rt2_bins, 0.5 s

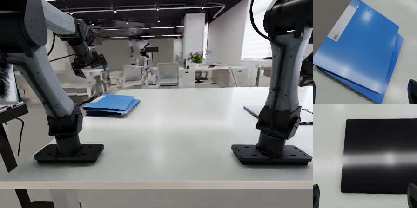R 245 -522 186, 67 0 -74, -4 -100 -4, 94. L 327 344 244, 74 6 -67, 36 -88 31, 98. Camera -408 8 307, 95 5 -30, 4 -100 -3

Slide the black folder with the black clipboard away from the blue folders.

0 115 125 145 133 132 126 8 128 128 128 128 128 128 0
